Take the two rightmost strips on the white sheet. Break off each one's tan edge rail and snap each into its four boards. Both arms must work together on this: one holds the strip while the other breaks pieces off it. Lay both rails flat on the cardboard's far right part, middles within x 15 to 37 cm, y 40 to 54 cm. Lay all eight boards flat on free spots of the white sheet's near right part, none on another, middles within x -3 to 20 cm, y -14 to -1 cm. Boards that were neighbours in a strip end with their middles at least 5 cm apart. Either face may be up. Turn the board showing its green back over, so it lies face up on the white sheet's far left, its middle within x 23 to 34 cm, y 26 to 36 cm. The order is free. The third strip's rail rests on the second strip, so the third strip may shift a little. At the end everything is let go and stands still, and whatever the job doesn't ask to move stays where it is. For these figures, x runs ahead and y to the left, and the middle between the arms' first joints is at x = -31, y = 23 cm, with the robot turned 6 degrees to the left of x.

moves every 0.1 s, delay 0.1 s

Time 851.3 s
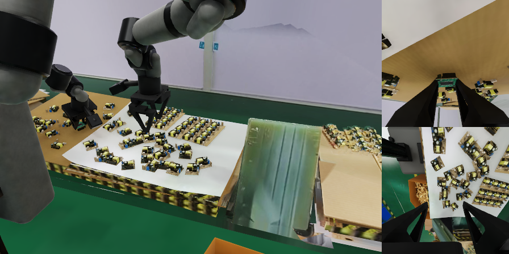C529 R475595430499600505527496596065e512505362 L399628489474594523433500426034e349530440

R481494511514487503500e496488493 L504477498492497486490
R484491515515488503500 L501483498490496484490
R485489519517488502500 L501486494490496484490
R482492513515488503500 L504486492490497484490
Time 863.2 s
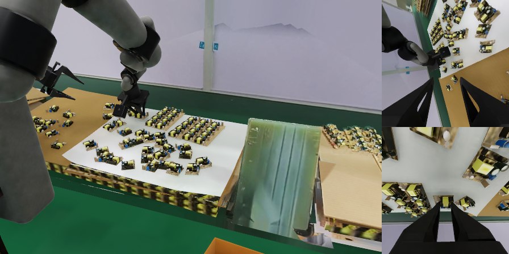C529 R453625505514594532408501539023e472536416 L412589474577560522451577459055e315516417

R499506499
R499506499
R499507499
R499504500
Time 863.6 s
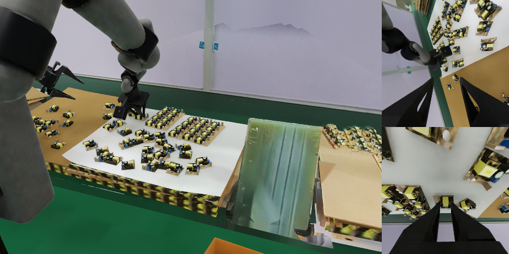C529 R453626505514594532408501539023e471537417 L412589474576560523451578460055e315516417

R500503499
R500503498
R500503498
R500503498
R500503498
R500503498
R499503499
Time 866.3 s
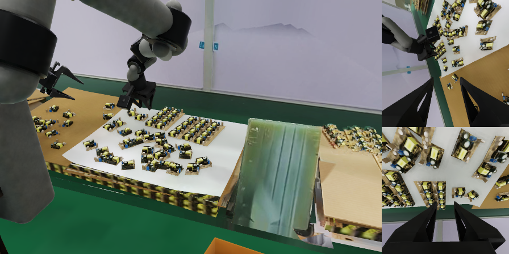C529 R462612492512595529408499540036e491527405 L412589474576561524450577461055e315516417

R534496480
R526496486
R526496487
R527495485500501500500
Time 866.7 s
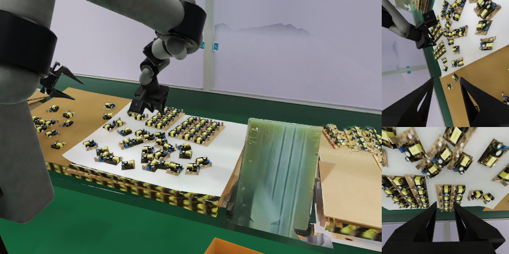C529 R473613484513595528409500542036e498524398 L412589474576561524450577461055e315516417

R532496481
R526496488
R522497487500501500500
R523497484
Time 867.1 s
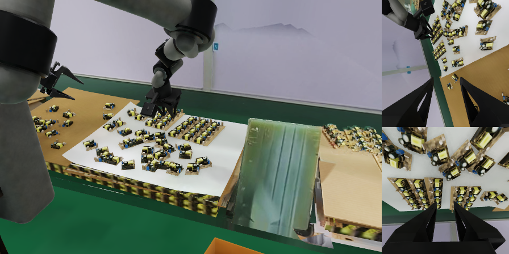C529 R483613477512596527410500543036e503521392 L412589474576561524450577461055e315516417

R532497479500501499500
R527497486
R523496488500501499500
R523496485
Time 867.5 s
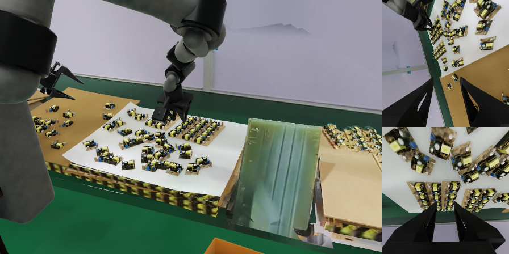C529 R492614470513596526411500545036e506519386 L412589474576561524450577461055e315516417

R531497479499501500500
R526497485
R521500490
R519503492
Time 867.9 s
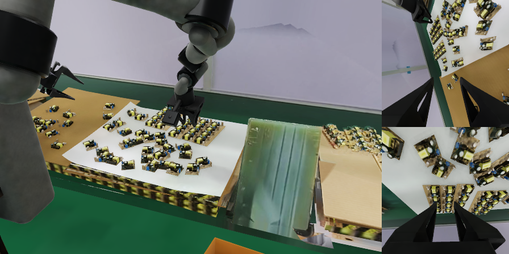C529 R501614464512596525411499545036e509516382 L412589474576561524450577461055e315516417

R522505489500501499500
R520505490
R511508495499501500500
R506509500
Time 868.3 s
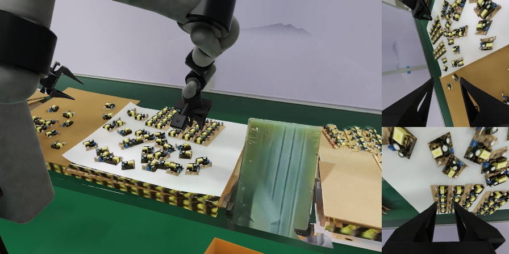C529 R507616461512596525411499546036e509516380 L412589474576561524450577461055e315516417

R504509501
R499506505
R500504506500500500500
R502503504
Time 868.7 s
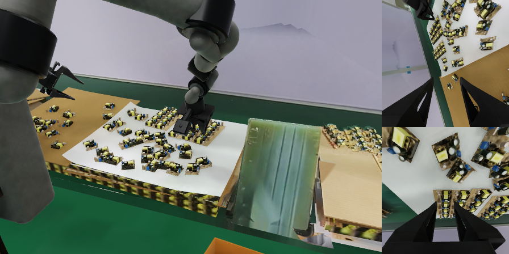C529 R509620460512596523411500546036e509519381 L412589474576561524450577461055e315516417

R501503504
R501503504
R501503504
R500501503
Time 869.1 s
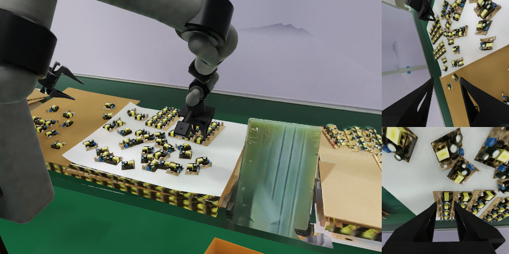C529 R509622461512597523412500547036e508520382 L412589474576561524450577461055e315516417

R500499503
R501498503
R501497503
R501498503
R501497503
R501497503
R501497503
R500497503
R501498503
R501497503
R500498503
R500498503
R500498503
R501498503
R501498502
R501498502
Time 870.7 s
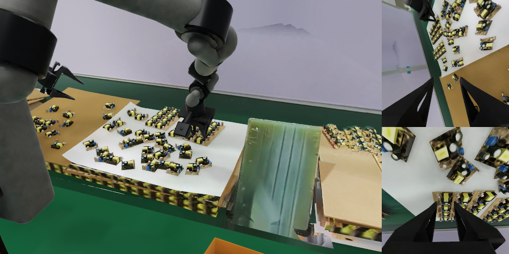C529 R509622461512597523411500547036e508521382 L412589474576561524450577461055e315516417

R501498501
R501498501
R501498501
R501498501
R501498501
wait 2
R500501502500501500500
R501502504
R502502506
R501503504
R500506502
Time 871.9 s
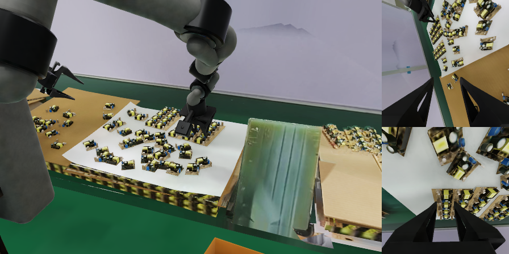C529 R510622463513596524412500547036e508521383 L412589474576561524450577461055e315516417

R500507500
R499507501
R499506501
R499506501
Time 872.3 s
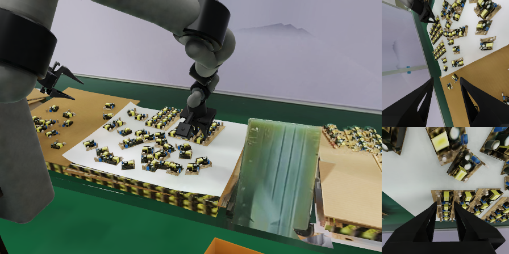C529 R510624463513596523412500547036e507523384 L412589474576561524450577461055e315516417

R500506501
R500507501
R500505500
R499506500
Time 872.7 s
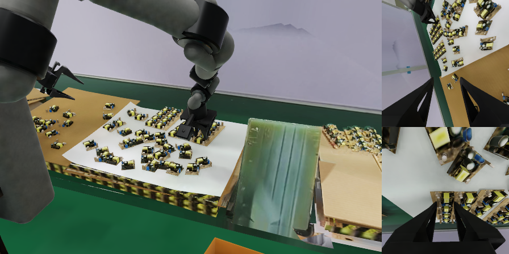C529 R511626464513596523412500547036e507524385 L412589474576561524450577461055e315516417

R499506501
R499506501
R499506500
R499506500
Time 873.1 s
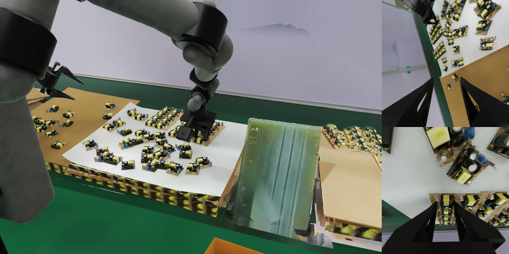C529 R511628464513596523412500547036e506525386 L412589474576561524450577461055e315516417

R499505500
R499505500
R499506500
R499507500
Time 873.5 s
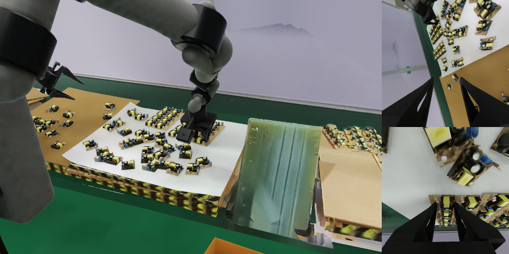C529 R511629464513596523412500547036e506526386 L412589474576561524450577461055e315516417

R500500500
hold
R500500500
R500499500
R500498499
R500497499
R499498499
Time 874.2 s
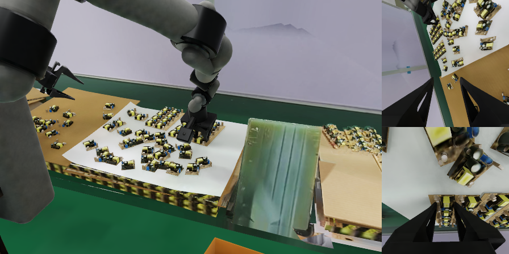C529 R511629464512596523412500547036e506526387 L412589474576561524450577461055e315516417

hold
hold
hold
hold
hold
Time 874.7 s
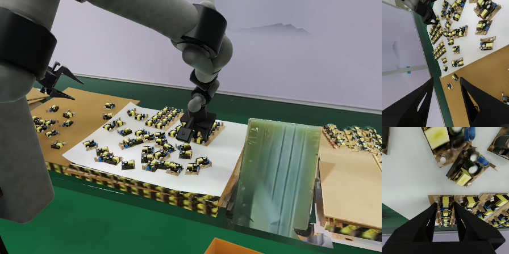C529 R510628464512597523412499547036e506526386 L412589474576561524450577461055e315516417

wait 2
R500497501
R499495501
R499496502501500500463 L515499500502504498487
R500499501500500500463 L530499501503508497487
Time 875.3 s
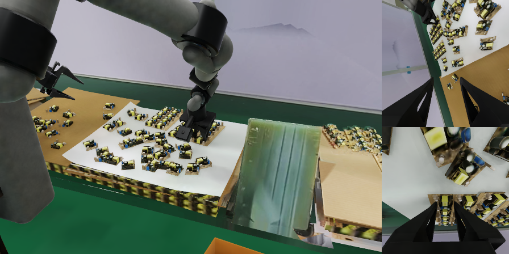C529 R510627464512597523412500547030e506525386 L412589474576561523450578461052e315517418

R500501500500500500477 L541501499502511496492
R500501500500500500478 L525501501502507498500
R500499499500500500478 L524501501502506498500
R500497499 L530502502502508498500
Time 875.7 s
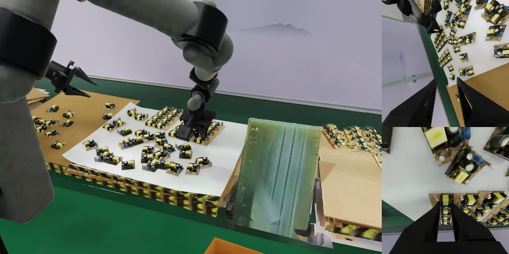C529 R510627464512596523412500547023e507525386 L424589474581557516449581470041e319526422

R501495499 L540500502503511496500
R501495500 L527500499502507497500
R501495500 L525500501502506498500
R501495499 L530500502502509498500
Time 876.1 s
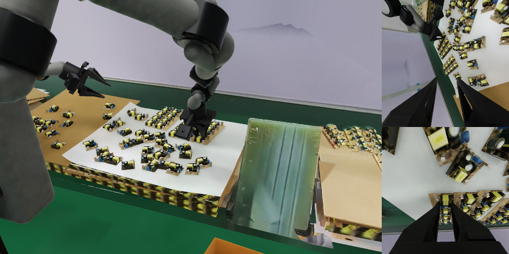C529 R510626464512596523412499547023e507524385 L435589474584553509449583478041e325536426

R501495499 L540498502503511496500
R502496500 L528497502502507497500
R500489498 L527499501502506497500
R499481497 L531502501503508498500
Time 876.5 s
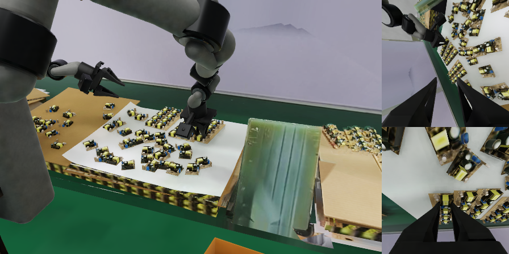C529 R510624463512597523412499547023e508522384 L447589474587550500450586487041e334543431

R501475497 L539503500503509497500
R503481498 L531498498502507497500
R498481492502498503490 L529502499502508497500
R492480484503496507490 L532507498503510497500
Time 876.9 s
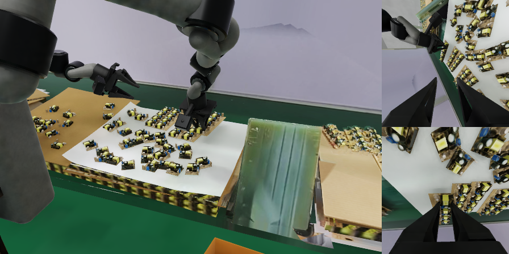C529 R510616462512596525412499547023e509517380 L459590473587548492452587495041e345549435

R492479483503496508490 L534507497503509496500
R493479486504497507490 L537505490503511495500
R487482487504496507490 L535508492503510495500
R484484485504495508490 L536512491502510495500
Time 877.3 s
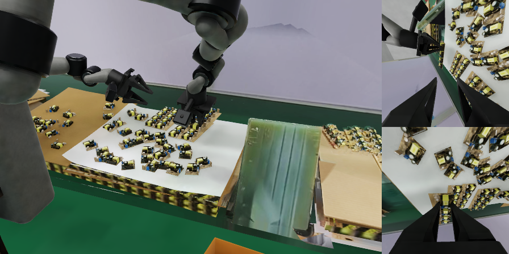C529 R506609455501596529410488542023e511511373 L470595472587546483455589506041e359553438

R480485485504495508490 L524505492500507496500
R474486484505495509490 L512498497499502498500
R478490489504496507490 L503495501
R478493490504496506490 L501498502
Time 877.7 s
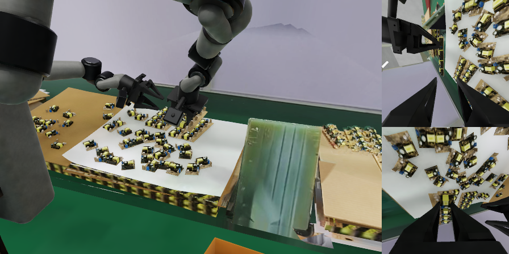C529 R496604449487594533410475535023e512506366 L478598469587543476458590511041e369555439

R477493491505496506490 L500498501
R475494490504496507490
R488497495502498504490
R491497497502498503490
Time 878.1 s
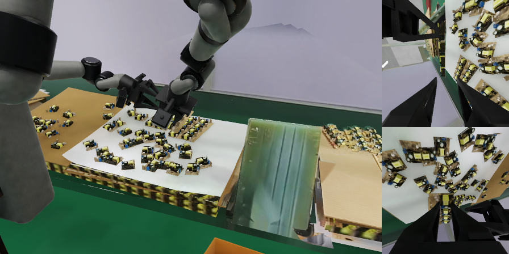C529 R487602444478591536410466529023e512504362 L478598469587543476458590511041e369555439

R488497496503498504490
R486498494503498504490
R490499496502498503490
R492498497501498503490
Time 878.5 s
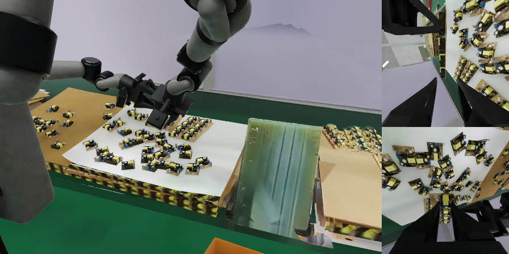C529 R483600443473589538411462526023e512504360 L478597469587543476459590510041e369555439

R493499498
R493500497501499502490
R493500497
R494499498501499502490
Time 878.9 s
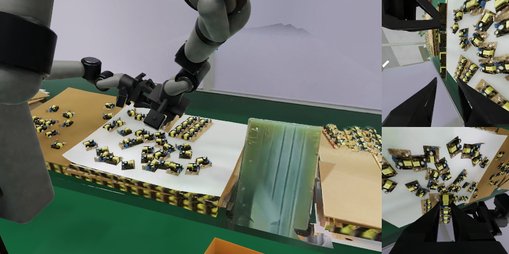C529 R480600442471588538412460525023e512503359 L478597469587542476459591510041e369555439

R495499498
R496500498501499502490
R497500499
hold
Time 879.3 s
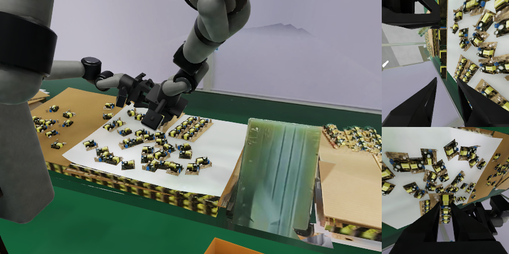C529 R479599441469587539412458524023e512503359 L478597469587543476459590510041e369555439

hold
hold
L506501499
L511502499
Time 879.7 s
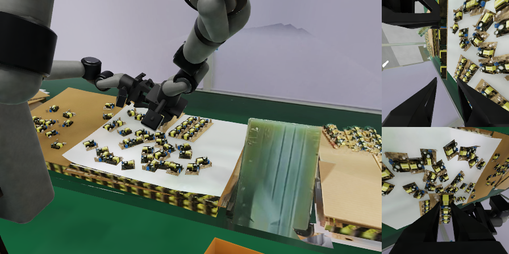C529 R479599441469587539412458524023e512503359 L478597470587543476459591510041e370555439

L515502498
L514503498
L510502499
L507502499
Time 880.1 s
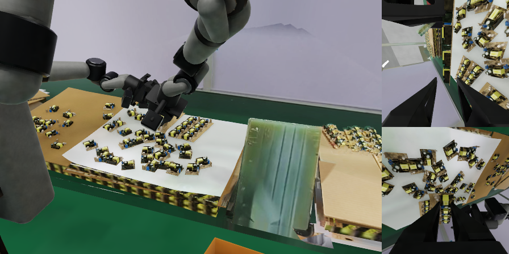C529 R478600441468587539413458523023e512503359 L483598469587542476459591510041e373555439

L507503500
L507504499
L506503499
L505501499
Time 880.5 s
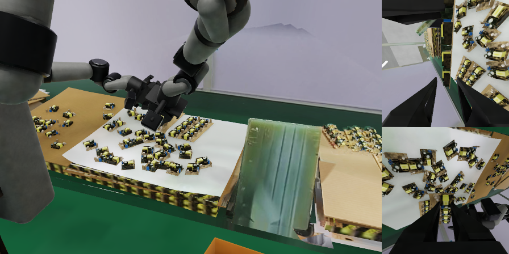C529 R478600441468587539413458523023e512503359 L485599469587543476458590510041e376555439

L504502499
L505503499
L504502499
L503502499
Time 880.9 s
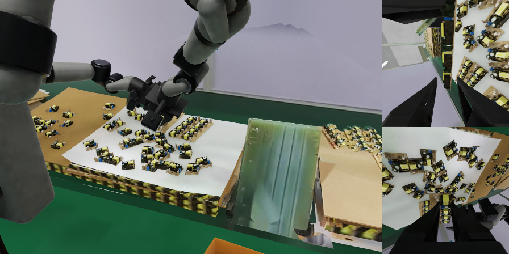C529 R478600441468587539413457523023e512503359 L486599468587543477458590510041e377555438

L503501499
L502501499500500499460
L502501499500500500460
L501501500500500500473
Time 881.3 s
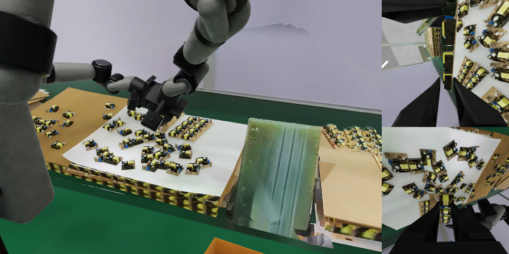C529 R478599441468586539413457523023e512503359 L487599468587543477458590511021e377555438

L501500499500501500485
L501501499500501499485
L502500499500500499485
L502499499
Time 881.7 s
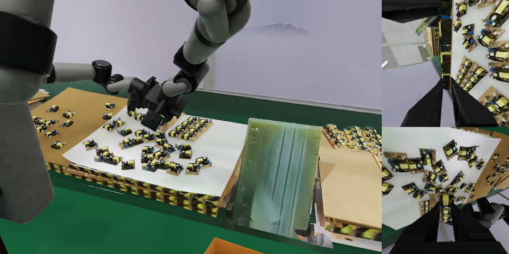C529 R478599441468586539413457523023e512503359 L486600469587543477458590511016e378555438

L501500499
L501500499
L502499499
L502499499
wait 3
R498500495
R497499490
R496498486
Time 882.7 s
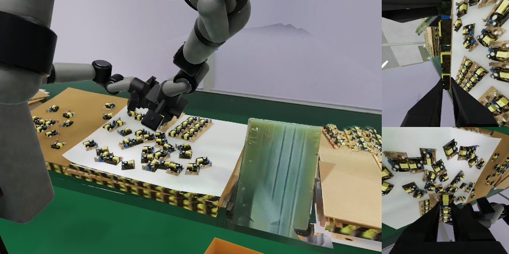C529 R479599441469586540413457523023e512503358 L487600468587543477459590511016e378555438

R495498484
R503487487
R513474492
R523484488500500496490
